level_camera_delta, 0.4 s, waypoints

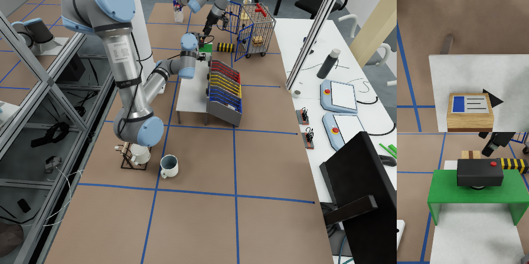R -29 760 1060, 5 77 64, 100 0 -8, 81. L 32 779 1360, -45 89 4, -8 0 -100, 88. Camera 1007, 0 82 57, 100 0 0

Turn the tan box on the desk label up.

R500500500500500500501 L474548502500500501496
